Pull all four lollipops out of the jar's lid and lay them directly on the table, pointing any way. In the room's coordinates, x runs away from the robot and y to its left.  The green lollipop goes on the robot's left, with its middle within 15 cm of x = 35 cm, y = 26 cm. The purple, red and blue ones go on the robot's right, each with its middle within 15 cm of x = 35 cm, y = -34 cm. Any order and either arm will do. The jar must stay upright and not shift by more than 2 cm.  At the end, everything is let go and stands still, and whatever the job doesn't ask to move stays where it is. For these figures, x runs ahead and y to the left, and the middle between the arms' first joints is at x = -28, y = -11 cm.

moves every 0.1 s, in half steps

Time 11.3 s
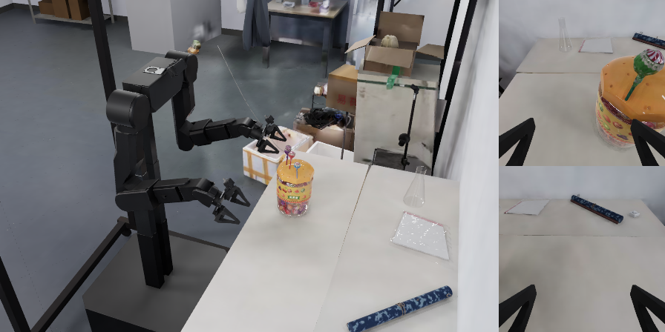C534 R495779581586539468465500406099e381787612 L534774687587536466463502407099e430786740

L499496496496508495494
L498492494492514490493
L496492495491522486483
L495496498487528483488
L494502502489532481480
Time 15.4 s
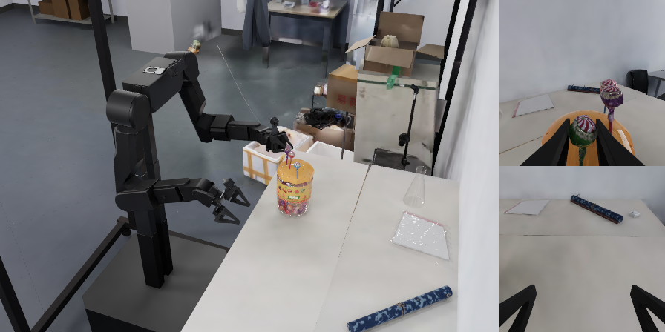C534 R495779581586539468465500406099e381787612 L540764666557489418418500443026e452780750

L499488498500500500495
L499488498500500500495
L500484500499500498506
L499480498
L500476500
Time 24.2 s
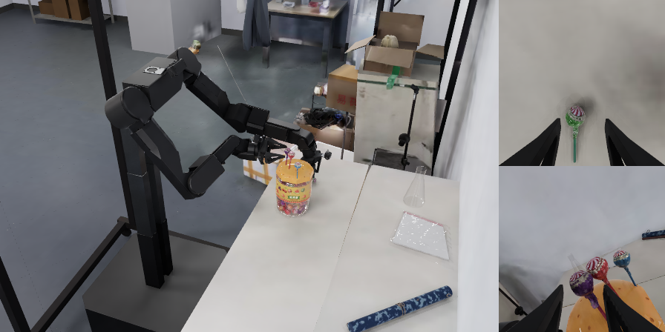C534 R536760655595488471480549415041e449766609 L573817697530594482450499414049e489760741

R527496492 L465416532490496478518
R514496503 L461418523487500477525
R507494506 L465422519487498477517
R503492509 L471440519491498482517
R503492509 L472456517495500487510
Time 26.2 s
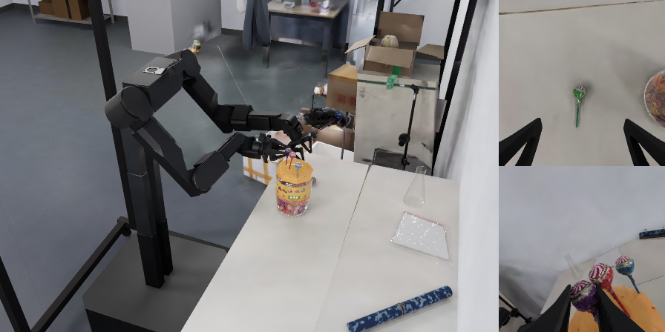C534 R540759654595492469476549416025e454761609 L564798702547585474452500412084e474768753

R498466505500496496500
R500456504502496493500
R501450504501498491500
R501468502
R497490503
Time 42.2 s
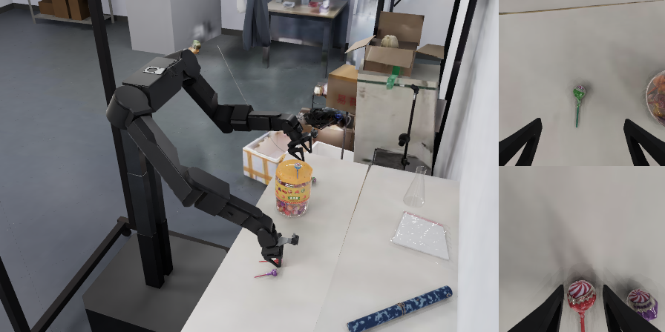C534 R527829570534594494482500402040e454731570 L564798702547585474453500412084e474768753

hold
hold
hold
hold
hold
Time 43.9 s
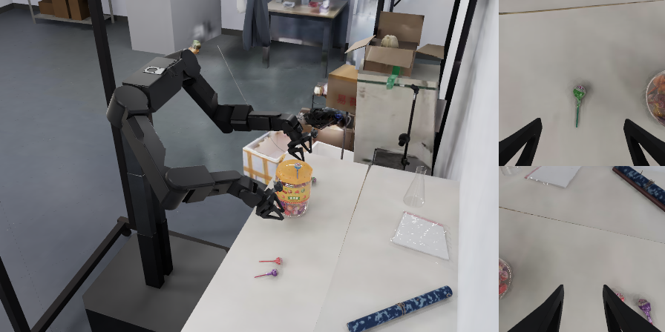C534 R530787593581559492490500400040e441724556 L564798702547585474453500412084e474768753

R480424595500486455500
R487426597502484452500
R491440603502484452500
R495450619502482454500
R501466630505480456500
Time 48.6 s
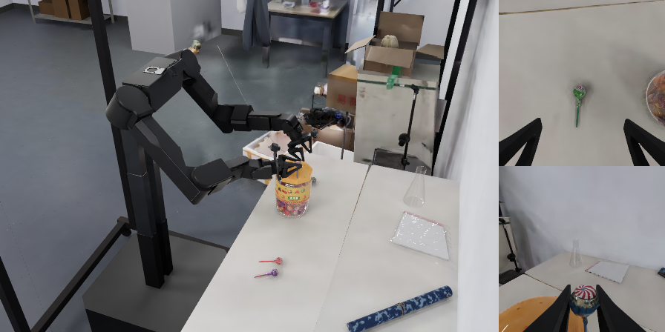C534 R549763638599492511511499401026e458739580 L564798702547585474453500412084e474768753

R496478501
R496482501
R494480502
R494478502
R494476502
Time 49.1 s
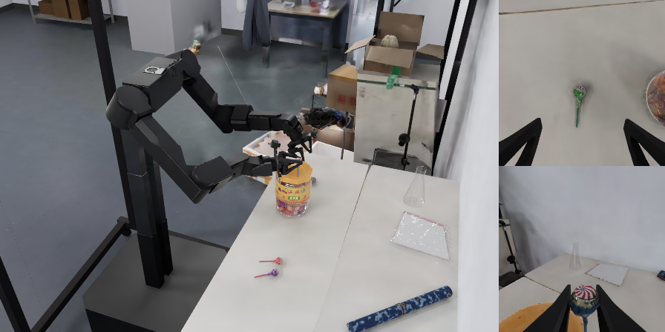C534 R549759639599492511511499401026e459737580 L564798702547585474453500412084e474768753

R494474500
R494474496
R497480491
R496488489
R496498484
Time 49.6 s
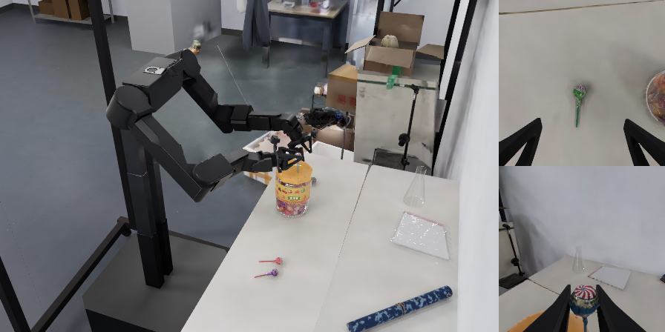C534 R549755641599491512512500401026e459735579 L564798702547585474453500412084e474768753

R495500487
R494500485
R495500487
R498500488
R499498496
hold
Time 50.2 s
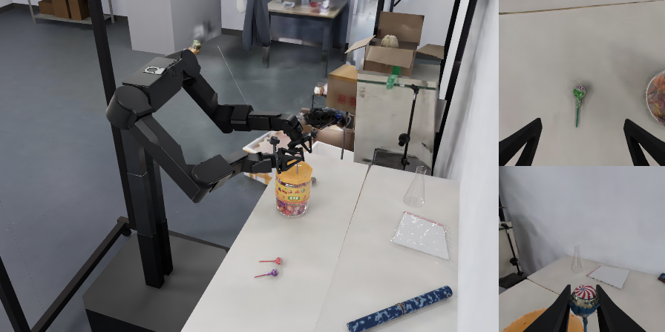C534 R549755639599491511511500401026e458735578 L564798702547585474453500412084e474768753

hold
hold
hold
hold
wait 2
R488504474500502511500
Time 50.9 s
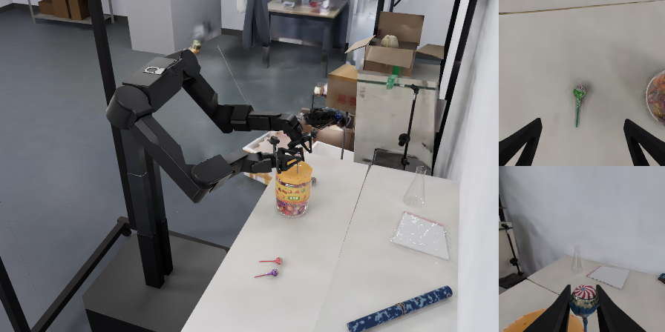C534 R548756638599493511511500401026e458734577 L564798702547585474453500412084e474768753

R478508446500506523500
R466512413497508533500
R459520406496508542500
R459532411498508546500
R459546419499508549500
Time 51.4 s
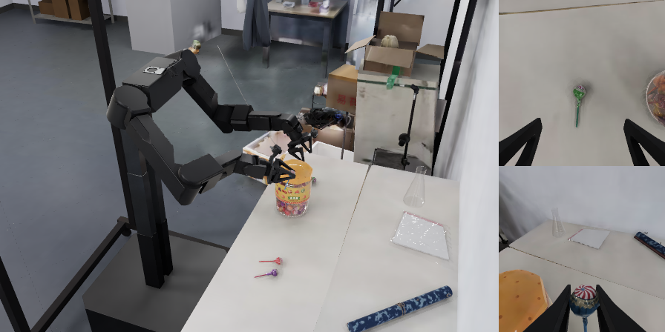C534 R540763616595531502501502400026e450724563 L564798702547585474453500412084e474768753

R467564427500508551500
R474572429499508549500
R483586430499510549500
R489600423500514551500
R495612423498514552500
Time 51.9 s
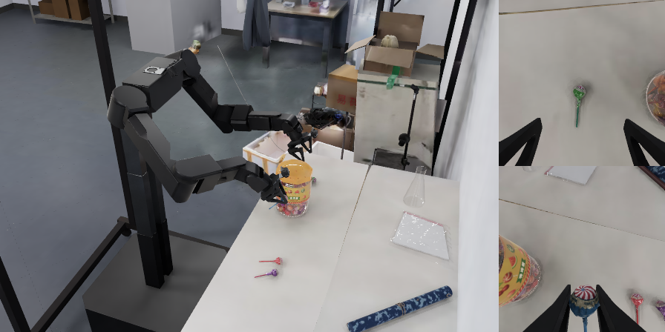C534 R533784601569572500494505400026e449717559 L564798702547585474453500412084e474768753

R499618428498514552500
R505622438498514552500
R509622456500510551500
R508626459498510546500
R503630450496512540500
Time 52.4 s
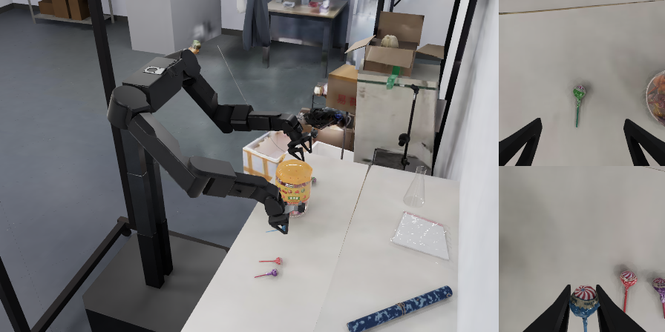C534 R533810589531595499487503401026e458720569 L564798702547585474453500412084e474768753

R489624466496510529500
R487610477495510517500
R491574493496504508500
R493550498497504503500
R494530507499500503516
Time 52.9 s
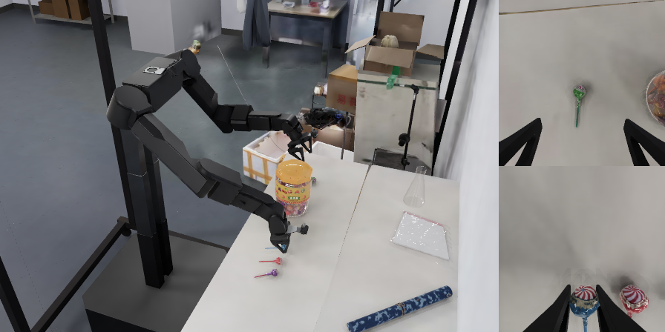C534 R532826584522598497482501402028e463729580 L564798702547585474453500412084e474768753

R493524511499500503516
R492522518499498503510
R491522522
R491522522
R491522522
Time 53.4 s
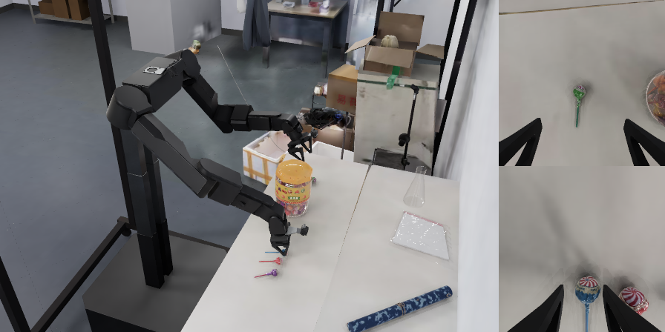C534 R532828584522598497482501402041e463730581 L564798702547585474453500412084e474768753

R491518516
R495508504
R498500494
R500498496
R500500496
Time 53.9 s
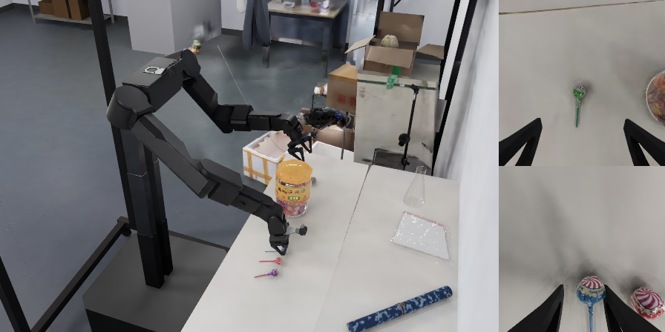C534 R531829586521598497483500402041e463731582 L564798702547585474453500412084e474768753

hold
hold
hold
hold
R498474501
R498448501
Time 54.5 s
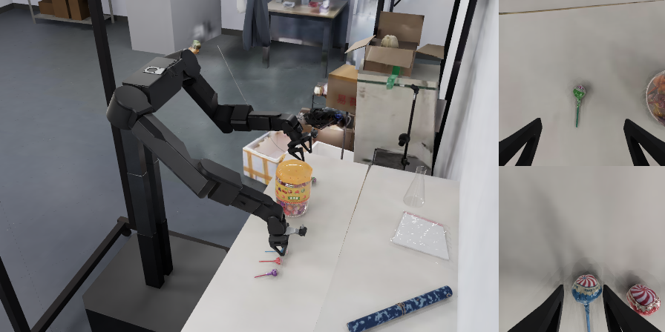C534 R530828586520598495481499402041e462730580 L564798702547585474453500412084e474768753

R492408512501498485514
R491376503496500472514
R466374519499496464528
R458386541499494458521
R457416552503492467521
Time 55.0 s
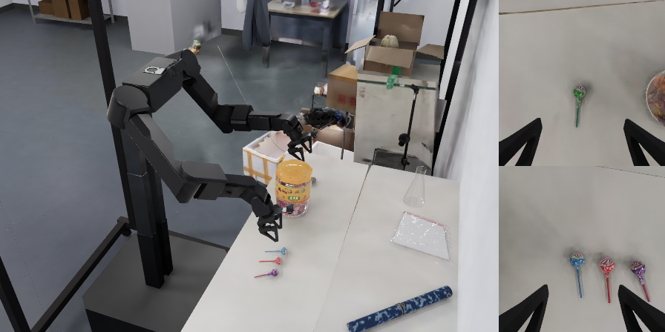C534 R525804585545588487477497403076e450720561 L564798702547585474453500412084e474768753

R464436547504492477511
R484462525502496489506
R488486513
R496494500
R495494498
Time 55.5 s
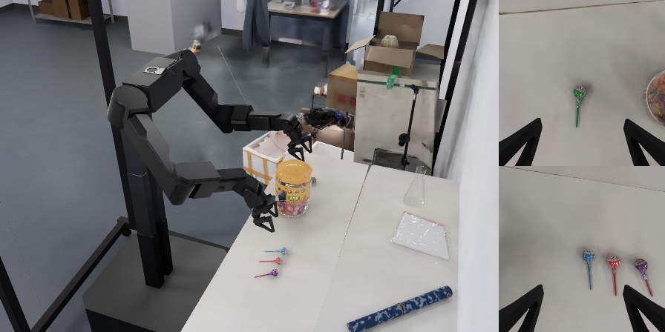C534 R522798590552585488479499402084e446719558 L564798702547585474453500412084e474768753

R495494498
R497496497
R499496496
hold
hold
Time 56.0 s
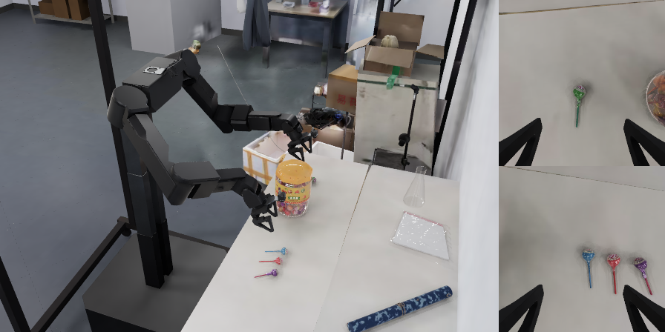C534 R522798590552585489479500402084e446719557 L564798702547585474453500412084e474768753

hold
hold
hold
hold
hold
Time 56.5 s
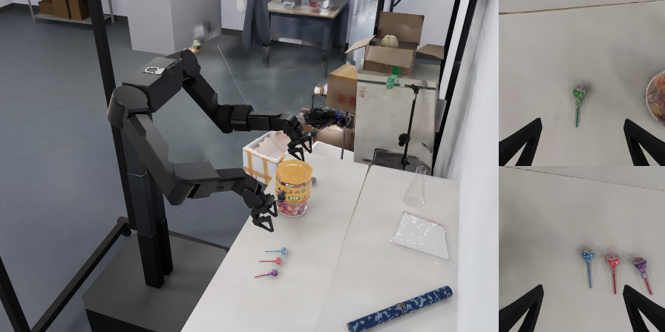C534 R522798590552585489479500402084e446719557 L564798702547585474453500412084e474768753

hold
hold
hold
hold
hold
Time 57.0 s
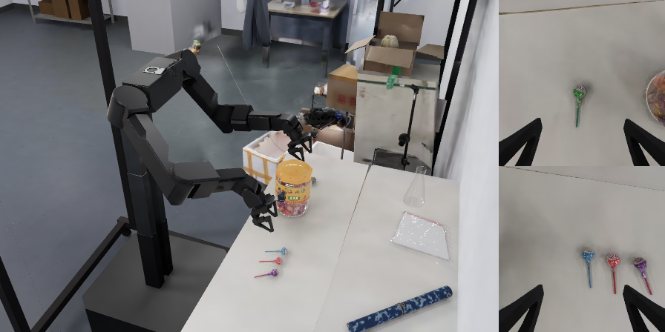C534 R522798589552585489479500402084e446719557 L564798702547585474453500412084e474768753

done
